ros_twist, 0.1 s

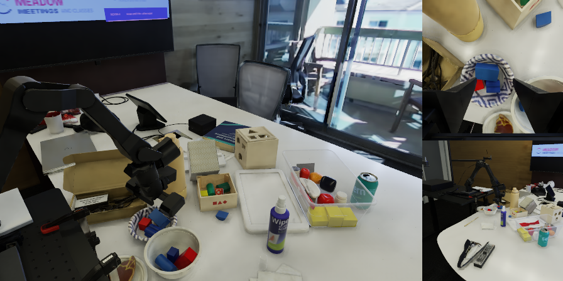R 410 49 93, 22 11 -97, 21 -98 -6, 68. Camera 126 -509 638, 59 66 -46, 74 -67 -1

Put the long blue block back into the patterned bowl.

twist: {linear: {x: -0.027, y: -0.051, z: 0.121}, angular: {x: -0.15, y: 0.40, z: -0.03}}
gripper: {position: 0.069}
